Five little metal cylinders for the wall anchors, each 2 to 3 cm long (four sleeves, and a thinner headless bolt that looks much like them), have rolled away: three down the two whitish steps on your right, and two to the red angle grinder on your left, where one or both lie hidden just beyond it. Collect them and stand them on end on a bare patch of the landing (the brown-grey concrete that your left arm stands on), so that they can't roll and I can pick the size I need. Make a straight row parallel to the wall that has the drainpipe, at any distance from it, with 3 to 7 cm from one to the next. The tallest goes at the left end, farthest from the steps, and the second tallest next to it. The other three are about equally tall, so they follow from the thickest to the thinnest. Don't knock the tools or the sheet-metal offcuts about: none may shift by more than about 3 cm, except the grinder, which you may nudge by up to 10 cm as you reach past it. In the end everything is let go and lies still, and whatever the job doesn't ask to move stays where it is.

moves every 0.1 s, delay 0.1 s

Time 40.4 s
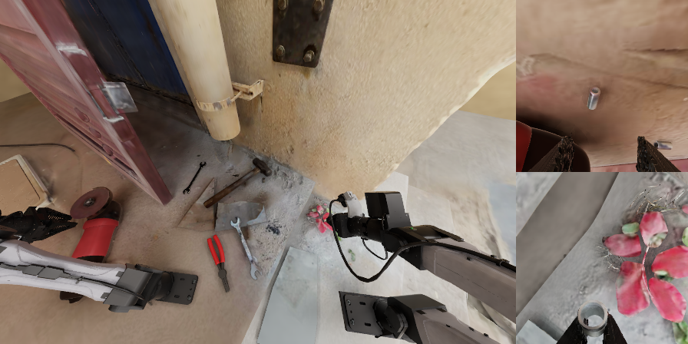C554 R554636292461582542592533521013 L321627289518591536420492560040

R426430581544487505500 L503498501503498496500
R425427582546490505500 L503499500502498497500
R425426580547491506500 L504500500501499497500
R428433574546493505500 L504499500
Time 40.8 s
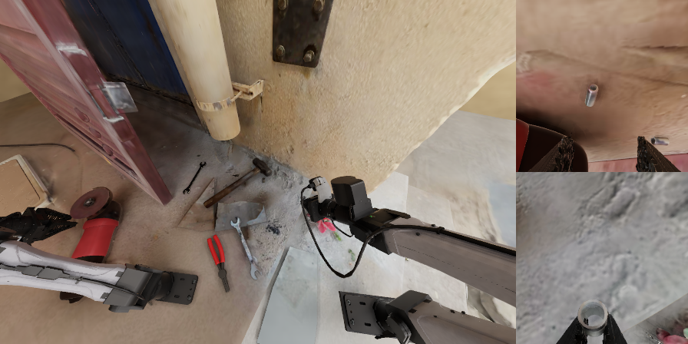C554 R532628308453570554586524545013 L321627290519590539420491559040

R431436569545495505500 L504499500
R442447559542497505500 L504499499
R451454550539498506500 L503499499
R468459537532499507500 L503499499
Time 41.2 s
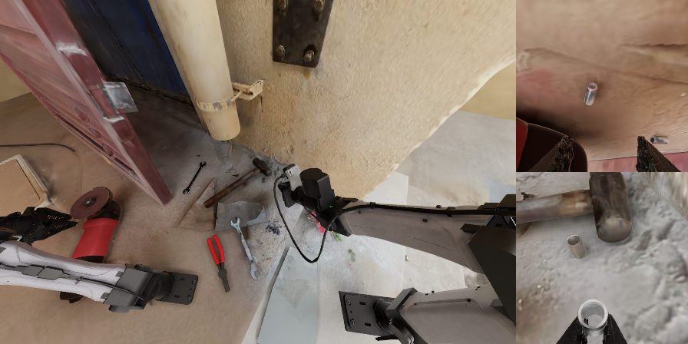C554 R514626323450556566583509555013 L321627290519590540420491559040

R478460528527500508500 L503500499
R486465518519500505500 L503499499
R490475510511499502500 L503499499
R490476508509498502500 L503499499
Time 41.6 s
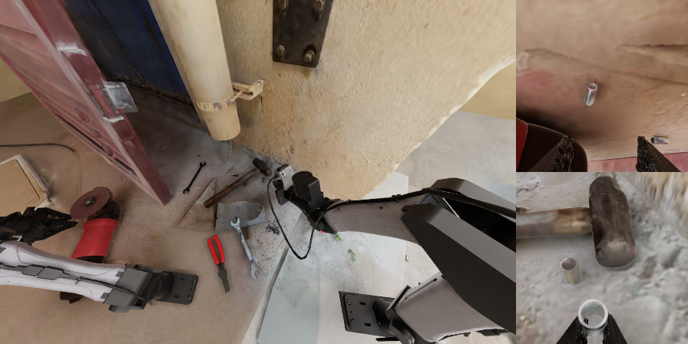C554 R510628328451550572583502555013 L321627290519590540420491559040

R490475508509498503500 L503499499
R489474508510498504500 L503499499
R489473509510498504500 L503499499
R489473509510498504500 L503499499
R489473509510498504500 L503498499
R489473509510498504500 L503498499
R489473509510498504500 L503498499
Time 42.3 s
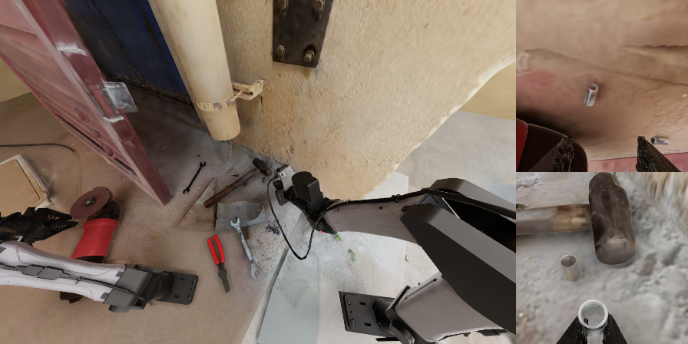C554 R511629328451550572583501555013 L321627290520590540419492559040

R490475508509498504500 L503498499
R492477507508499504500 L503498499
R494481505507499504500 L502498499
R495483505506499504500 L501498499
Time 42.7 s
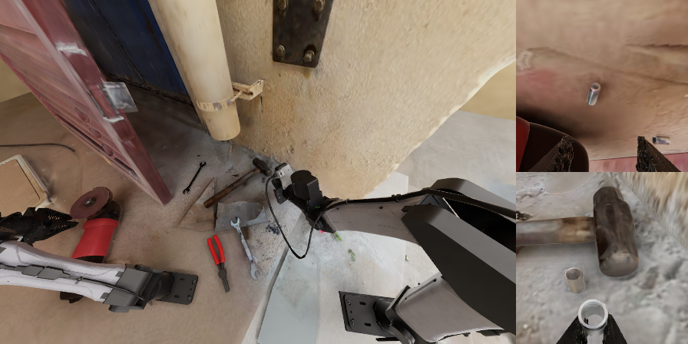C554 R509627329450548572582500557013 L322627290520590540419493558040

R495483504506499504500
R496484504506500503500
R496484504505500503500
R496484504505500503500
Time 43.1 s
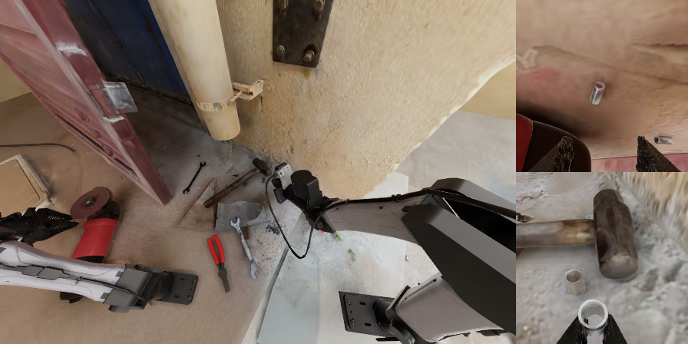C554 R509626329450548573582500557013 L322627289521589539419493558040

R496484504505499504500
R496484504505499504500 L499499501
R496485504505500504500 L499499501
R496485504505499504500
R496484504505499504500
R496485504505499503500
R496485504505499503500
R496485504505500504500
R496485504505500504500
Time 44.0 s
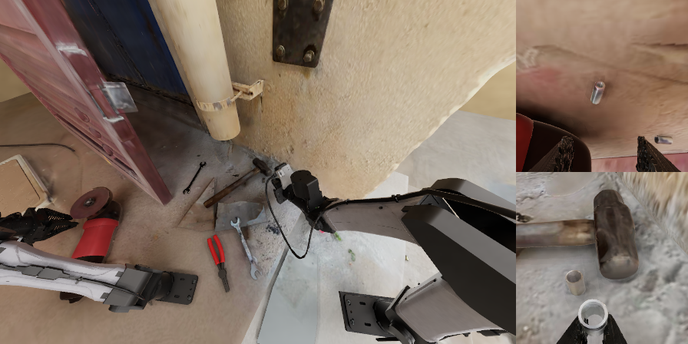C554 R509626329450547573582499557013 L322627289521589539419494558040

R496498504502500502500 L502509499499500498500
R496509504500500501500 L504517498499500495500
R496511504 L505519498498500495500
R497513502499500500500 L505522498498500494500
R497509503500500501500 L503521499498500495500
R496506504501500501500 L503520499499500495500
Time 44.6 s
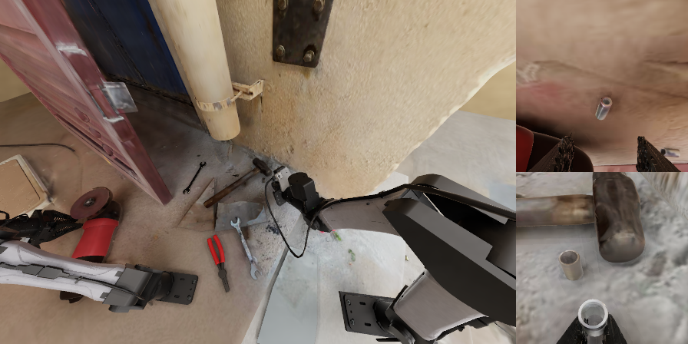C554 R509633329452552571582499557013 L323631289525589538419498558040

R496507504501500501500 L502518499499500496500
R496505504501500501500 L500514499
R496502504 L499510500499500498500
R497504503501500501500 L498509500
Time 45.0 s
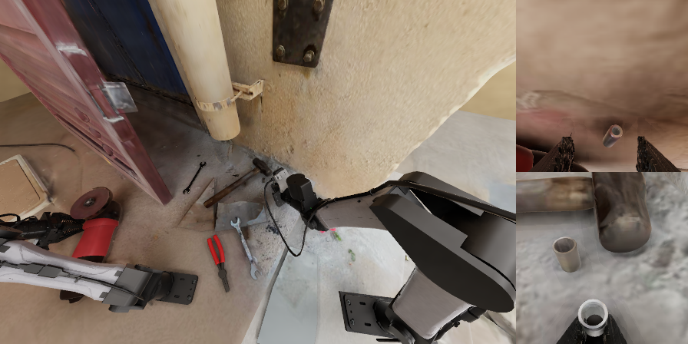C554 R509636329452554570582499557013 L324636289529588537419502558040

R498506501 L499510500
R499509500499500500500 L501510499
R500512499 L500510499499500498500
R501513498497500499500 L500510499
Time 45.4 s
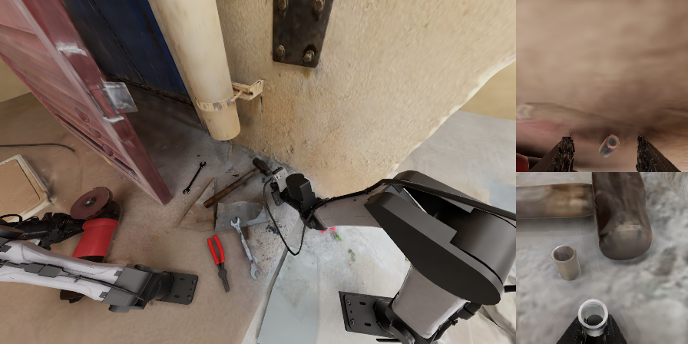C554 R508636330452552571582499557013 L324637289530588537419503558040

R501513497497500498500 L500509499
R502514495496500498500 L502509498
R503513495496500498500 L502509498
R503513494496500498500 L502509498
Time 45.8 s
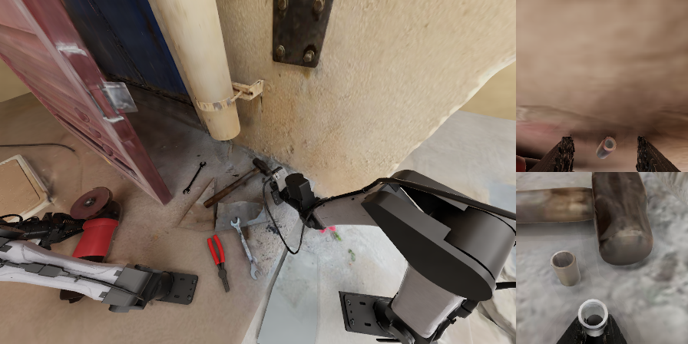C554 R507636331452551571582499557013 L324638289530588538419503558040

R503514494496500498500 L502509498
R503513495496500498500 L502509498
R503513495496500498500 L502509498
R503513494496500498500 L502509498
R503514494496500498500 L502509498
R503513494496500498500 L502509498
R503513494496500498500 L502509498
R503513495496500498500 L502509498
R503514494496500498500 L502508498
R503513494496500498500 L502508498
R503513494496500498500 L502508498
R503514494496500498500 L502508498
R503513495496500498500 L502508498
R503513494496500498500 L502508498
R503513494496500498500 L502508498
R503514494496500498500 L502509498
R503513494496500498500 L502509498
R503513494496500498500 L502509498
R503513494496500498500 L502508498
R503513494496500498500 L502508498
R503513495496500498500 L502508498
R503507495496500498500 L502508498
R503501495496500498500 L502509498
R503501495496500498514 L502506498
R503502494496500498500 L502503498
R503502494496500498509 L502503498498500499467
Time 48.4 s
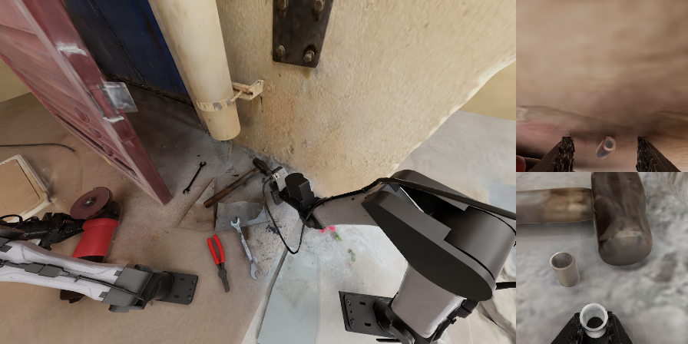C554 R507636331452551571582499557021 L324638289530587538418503558040

R503502493496499499500 L502503498498500499467
R502502493496499499500 L502503498498501499483
R502502493496499499500 L502503497
R503502493496499499500 L502503497
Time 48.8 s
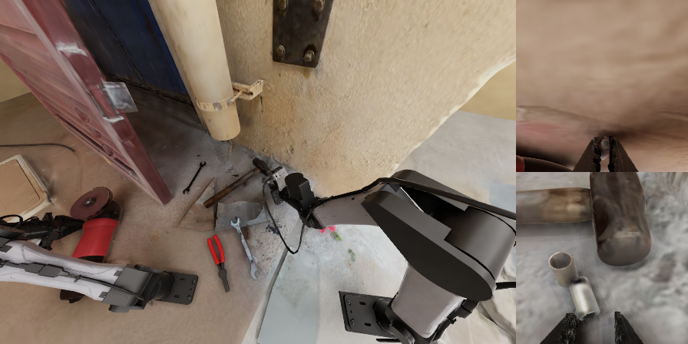C554 R507636331452551571583499556026 L324638290530587539418503558008

R502502493496499499500 L502503497
R504496491496499499500 L502496496
R506490489496499498500 L502490495
R517478481493499498500 L507473487500505502500
